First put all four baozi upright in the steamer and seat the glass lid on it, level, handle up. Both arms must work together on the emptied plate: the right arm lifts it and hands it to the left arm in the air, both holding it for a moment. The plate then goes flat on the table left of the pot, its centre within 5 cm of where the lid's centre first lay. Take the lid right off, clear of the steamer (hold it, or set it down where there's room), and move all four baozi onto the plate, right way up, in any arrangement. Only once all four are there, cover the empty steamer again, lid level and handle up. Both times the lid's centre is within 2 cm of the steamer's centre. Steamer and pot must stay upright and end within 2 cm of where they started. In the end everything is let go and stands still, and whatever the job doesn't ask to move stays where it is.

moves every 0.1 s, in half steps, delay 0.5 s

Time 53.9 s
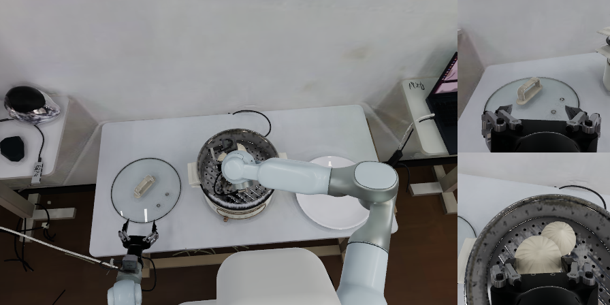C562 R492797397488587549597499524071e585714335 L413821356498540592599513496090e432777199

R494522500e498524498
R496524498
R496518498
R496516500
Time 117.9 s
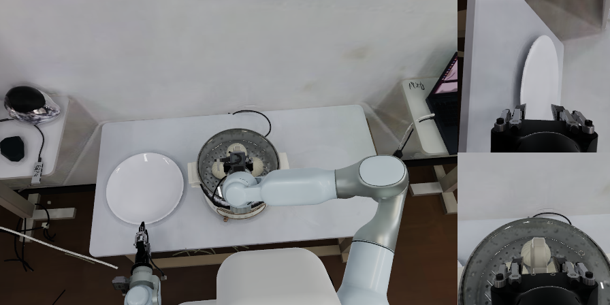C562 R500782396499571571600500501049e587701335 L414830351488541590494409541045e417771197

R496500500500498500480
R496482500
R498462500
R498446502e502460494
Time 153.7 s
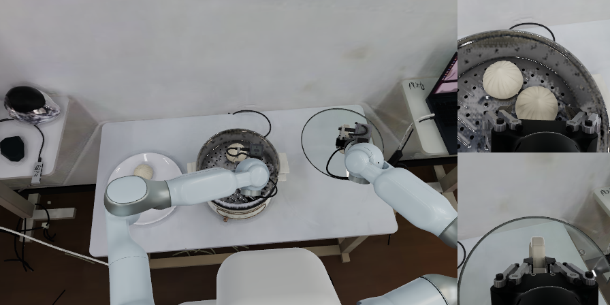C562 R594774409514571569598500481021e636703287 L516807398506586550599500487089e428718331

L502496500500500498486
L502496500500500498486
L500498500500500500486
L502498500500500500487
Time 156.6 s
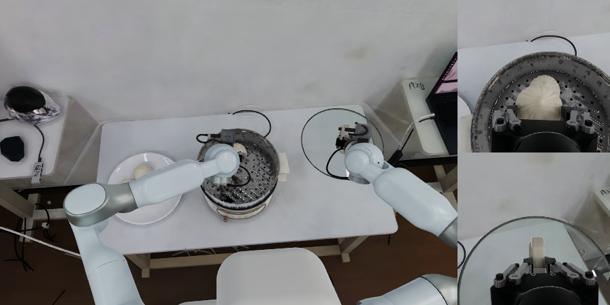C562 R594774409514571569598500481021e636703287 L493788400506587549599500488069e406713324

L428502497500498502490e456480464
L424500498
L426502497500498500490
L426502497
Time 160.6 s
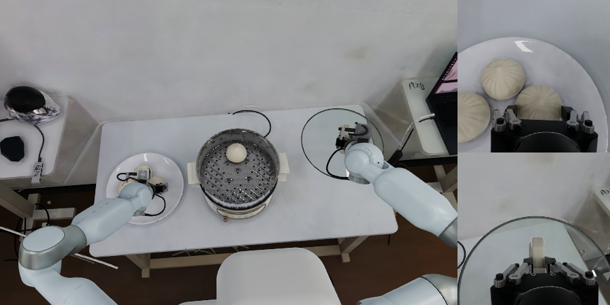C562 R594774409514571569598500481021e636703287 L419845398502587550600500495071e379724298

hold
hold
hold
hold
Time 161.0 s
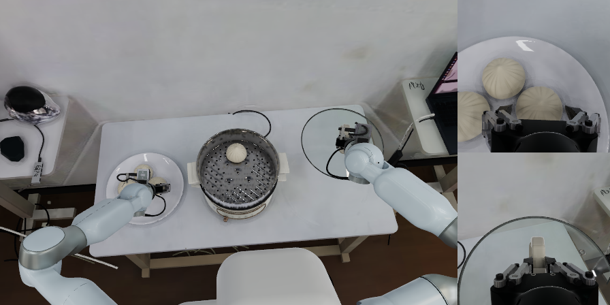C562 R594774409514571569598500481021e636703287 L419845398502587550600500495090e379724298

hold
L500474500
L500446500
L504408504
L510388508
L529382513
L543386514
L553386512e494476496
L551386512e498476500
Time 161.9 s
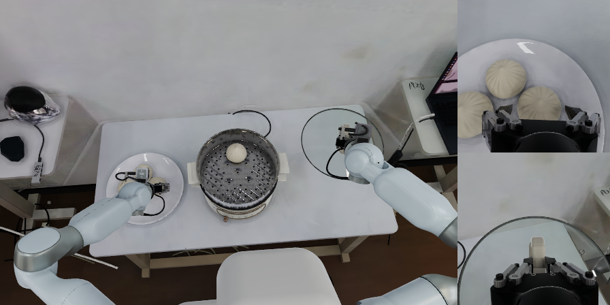C562 R594774409514571569598500481021e636703287 L419839397502587549600501496090e377721297

L553396514
L555406515
L559426513502504500500
L557442513502506500500
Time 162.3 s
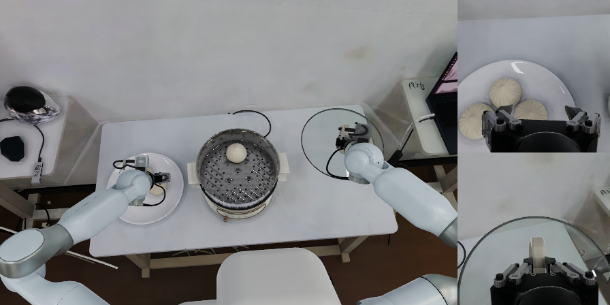C562 R594774409514571569598500481021e636703287 L423821398501587549600501496090e374714294

L559458513
L561466513502504500500e526472535
L567476513502506500500e532472540
L563486513500506500500
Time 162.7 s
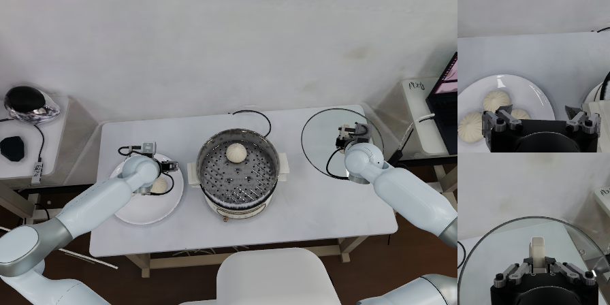C562 R594774409514571569598500481021e636703287 L434799400502587549600500496090e375709296

L564494511500506500500
L563496513
L568496511500506500500
L568496511500506500500
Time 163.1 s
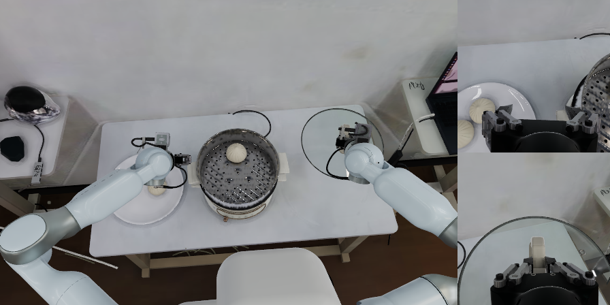C562 R594774409514571569598500481021e636703287 L445792401503587549600500493090e379706302

L565496513502504500500
L567498513502506500500e544488534
L568498511500506500500e546486534
L561498513500504500500
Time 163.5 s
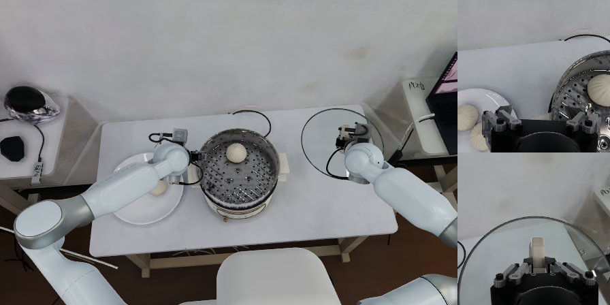C562 R594774409514571569598500481021e636703287 L461791404505587549599500488090e387704311

L561500515500504500500
L561502513500504500500
L538500508
L530506507
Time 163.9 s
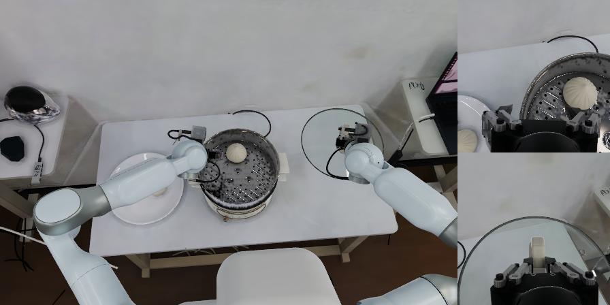C562 R594774409514571569598500481021e636703287 L475791405508587549599500484090e396704318

L530512509e531496515
L538514506e535494518
L522510505
L514506507
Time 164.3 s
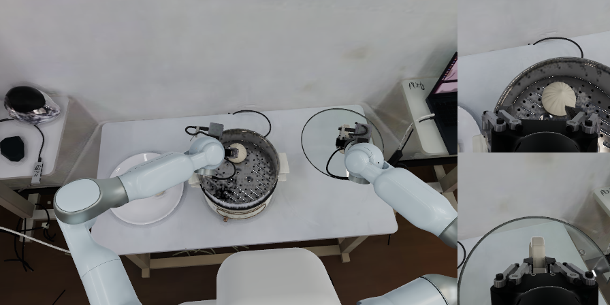C562 R594774409514571569598500481021e636703287 L487791407509587549598500481090e405703323

L514508505
L514512503
L510510502
L508508502
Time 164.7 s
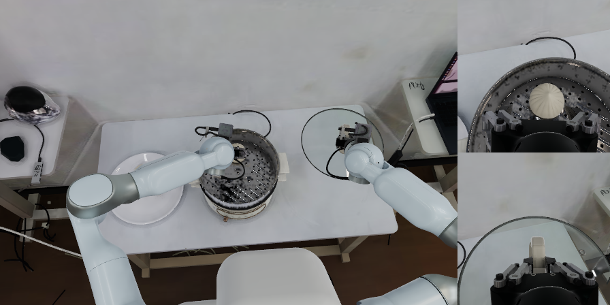C562 R594774409514571569598500481021e636703287 L494794408510587549598500481090e411704327

L510508502e514492505
L510508502e514492505
L504504504
L500498504
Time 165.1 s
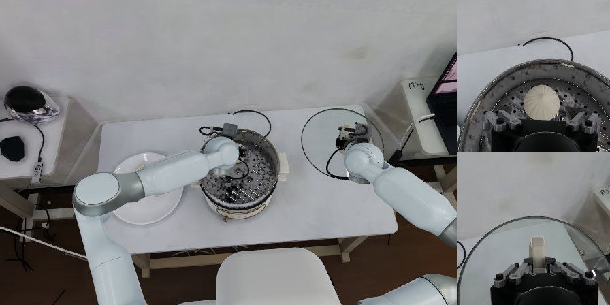C562 R594774409514571569598500481021e636703287 L497795409510587549598500481090e414704328

hold
hold
hold
L502516510
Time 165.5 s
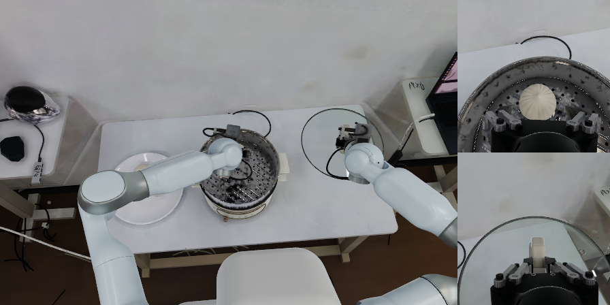C562 R594774409514571569598500481021e636703287 L499797409509587548598500481090e417704329

L503534516500502500500
L503552518
L501556520
L501552520
L501546518
L498528510500500502493
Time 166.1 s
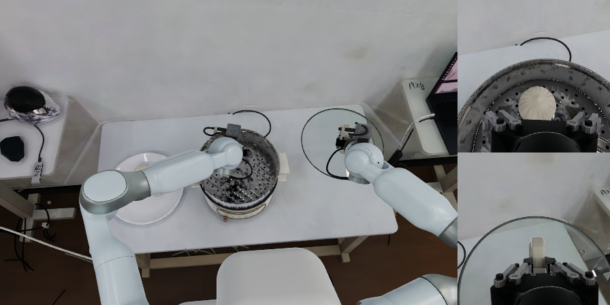C562 R594774409514571569598500481021e636703287 L500799411510587549598500481090e418705329

L498510502500500500493
L500500500500500500486e496510498
L500500502500500500486
L502500500500500500486
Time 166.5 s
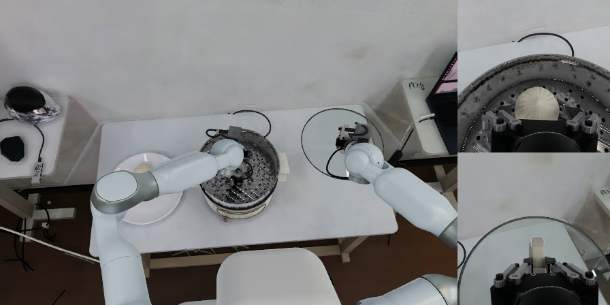C562 R594774409514571569598500481021e636703287 L501809415510587549598500480090e422710331

L498500500500500500486
L500500500500500500486
L498500500500500500488
L500500500500500500488
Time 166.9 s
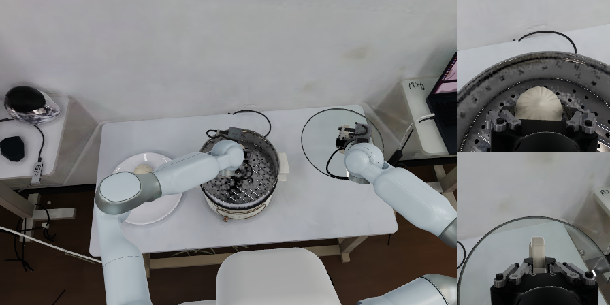C562 R594774409514571569598500481021e636703287 L501811415510587549598500480078e423712331

L500500500500500500493
L500500500500500500493
L500484500500500500493
L500468500
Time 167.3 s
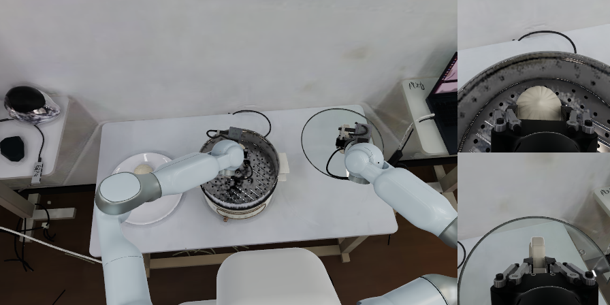C562 R594774409514571569598500481021e636703287 L501811415510587549598500480068e423713331

L502442502
L504426502
L504432504
L504446504
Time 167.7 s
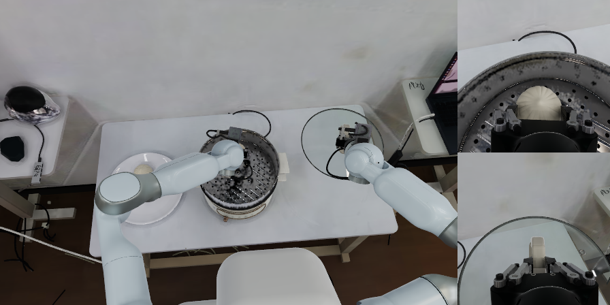C562 R594774409514571569598500481021e636703287 L501811415510587549598500480068e423712331

L502472502
L502488502
hold
hold
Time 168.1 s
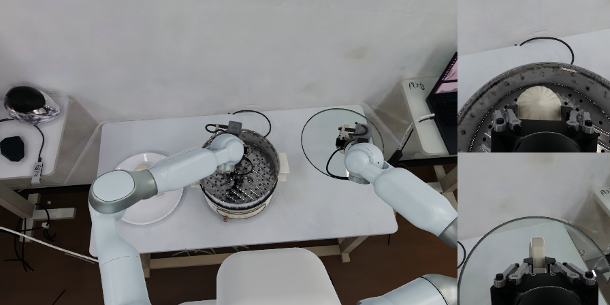C562 R594774409514571569598500481021e636703287 L501801415509587548598500480068e421708330

L480484493
L461470486
L447464484
L447464480
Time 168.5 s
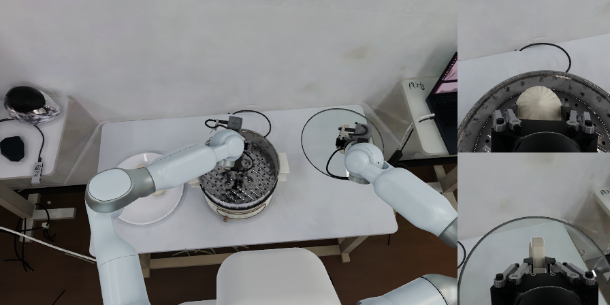C562 R594774409514571569598500481021e636703287 L501796415510587549598500480068e420705330

L443476477500496500490
L439484477
L439492475500496500490
L435498475500494500490
L435502473500494500490
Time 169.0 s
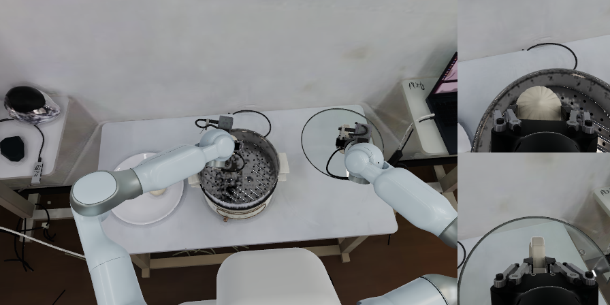C562 R594774409514571569598500481021e636703287 L492791413509587549598500480068e412702327

L435502473500494500490e454486464
L435500475500494500490e456486464
L435500475500494500490
L435500475500494500490
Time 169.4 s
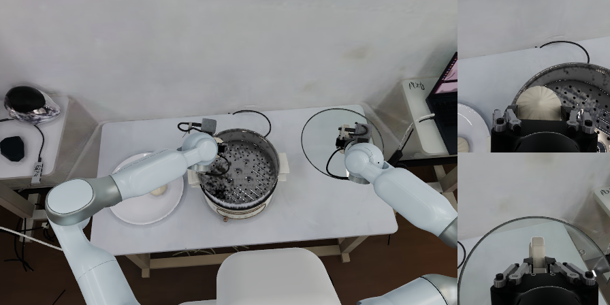C562 R594774409514571569598500481021e636703287 L480788408508587549599500484068e401699321

L435502475500494500490
L435502475500494500490
L435502473500494500490
L437508475
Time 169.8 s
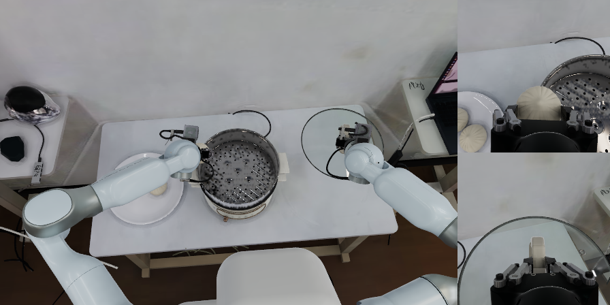C562 R594774409514571569598500481021e636703287 L466788403506587549599500489068e391698313

L437514475500496500490
L437524475500494500490
L441528475
L445540475498496500490
